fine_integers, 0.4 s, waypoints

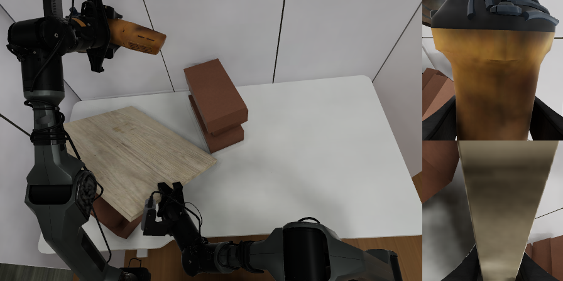R 232 198 162, 83 49 -27, 47 -35 81, 17. L 524 244 455, 78 -20 -60, 54 -28 79, 55. Camera -4 -1 859, 47 7 -88, -4 -99 -10
23228,19797,16242,16602,15986,17063,1707,52363,24385,45531,19410,12943,7773,5542

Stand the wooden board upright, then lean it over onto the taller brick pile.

23679,19011,22391,18812,14522,18579,53,52367,24386,45536,19409,12943,7774,1490
